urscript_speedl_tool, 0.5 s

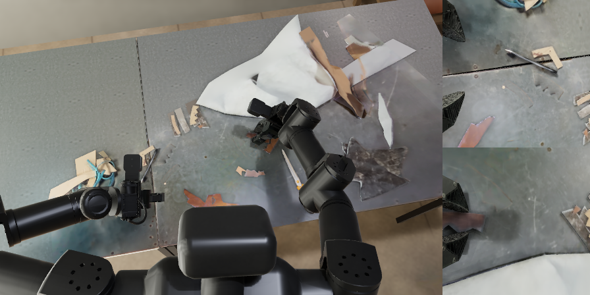R 131 1284 574, -39 91 12, 31 1 95, 29. L -246 1187 310, -1 95 30, 100 0 2, 70. Camera 1297, 0 93 38, 100 0 0

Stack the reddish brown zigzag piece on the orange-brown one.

speedl(in_tool([0.009, -0.002, -0.034, 0.00, 0.00, 0.00]), a=5) # right
rq_move(255) # right
speedl(in_tool([0.000, 0.000, 0.000, 0.00, 0.00, 0.00]), a=5) # left
rq_move(66) # left
